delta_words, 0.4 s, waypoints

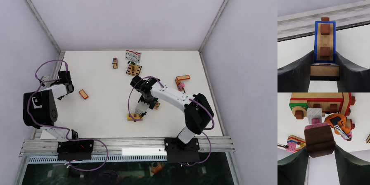R 99 811 425, 14 97 21, -87 2 49, 42. L -523 869 468, -85 50 17, 20 1 98, 31. Camera 928, 2 88 48, 100 -2 0

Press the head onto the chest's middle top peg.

R left 1 down 2 away 2 cw 1 tipleft 1 close 42 L right 0 close 31
